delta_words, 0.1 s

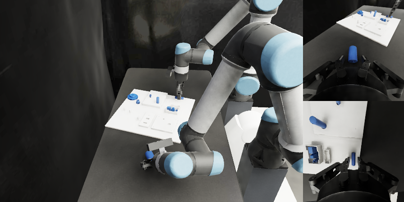R 163 738 1196, 1 100 0, 23 0 97, 28. L 8 745 698, -27 67 69, 93 0 36, 59. Camera 771, 0 55 84, 100 0 0

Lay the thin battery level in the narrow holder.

R tipaway 0 close 28 L right 7 up 29 near 19 tipaway 0 open 1
